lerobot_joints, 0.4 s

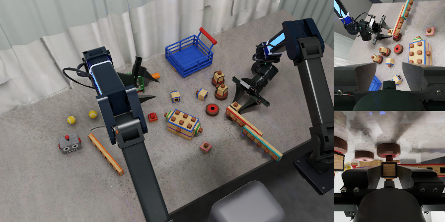R joints -19 153 94 -70 -48 -137, 340 -240 49, -16 85 -51, -98 -18 1, 31. L joints -7 142 127 -82 58 -23, 433 52 236, -21 -82 -53, -46 56 -69, 45. Camera -169 354 1037, 51 -29 -81, -51 -86 -1
{"right_j1.pos": -19.3, "right_j2.pos": 152.6, "right_j3.pos": 94.4, "right_j4.pos": -70.3, "right_j5.pos": -48.1, "right_j6.pos": -137.3, "right_grip.pos": 37, "left_j1.pos": -6.6, "left_j2.pos": 142.4, "left_j3.pos": 127.0, "left_j4.pos": -82.5, "left_j5.pos": 57.5, "left_j6.pos": -23.3, "left_grip.pos": 54}

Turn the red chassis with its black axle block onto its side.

{"right_j1.pos": -19.8, "right_j2.pos": 153.6, "right_j3.pos": 94.9, "right_j4.pos": -70.3, "right_j5.pos": -48.5, "right_j6.pos": -137.9, "right_grip.pos": 1, "left_j1.pos": -6.6, "left_j2.pos": 142.4, "left_j3.pos": 127.0, "left_j4.pos": -82.5, "left_j5.pos": 57.5, "left_j6.pos": -23.3, "left_grip.pos": 56}
